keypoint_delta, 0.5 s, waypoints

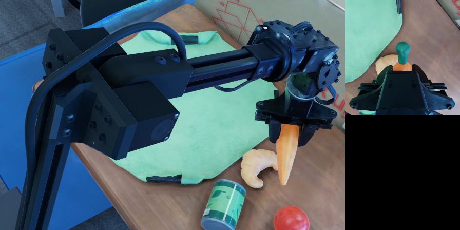R 155 520 354, 1 100 1, 99 -1 -16, 26. Camera 590, 0 80 59, 100 0 0

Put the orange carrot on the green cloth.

R357496643529501502472501495
